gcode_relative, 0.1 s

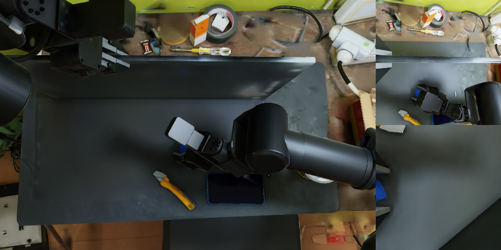R 290 200 18, 24 47 -85, 89 -46 0, 45. L 384 311 347, 12 -44 -89, -99 0 -14, 10. Camera 145 202 867, 23 -2 -97, 0 -100 2

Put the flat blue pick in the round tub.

T1 G91 G1 X-0.1 Y-0.2 Z-0.3 A0.1 B-0.1 C0.0 S34.6
T2 G91 G1 X0.0 Y0.0 Z0.0 A0.0 B0.0 C0.0 S0.0
